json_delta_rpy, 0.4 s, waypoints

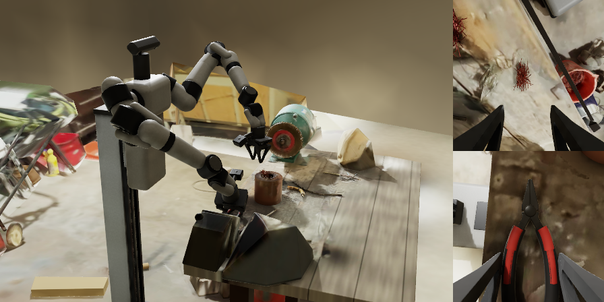R 389 -142 18, -4 53 -85, 100 8 0, 52. L 375 181 90, 0 -1 -100, -84 54 0, 43. Camera 895 -1664 819, -31 89 -34, 94 33 0

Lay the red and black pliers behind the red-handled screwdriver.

{"right": {"position": {"x": -0.7, "y": -0.1, "z": -0.9}, "rotation": {"roll": 0.0, "pitch": 0.2, "yaw": 0.2}, "grip": 0.12}, "left": {"position": {"x": 0.1, "y": -0.2, "z": 0.3}, "rotation": {"roll": 0.0, "pitch": 0.0, "yaw": -0.1}, "grip": 0.49}}
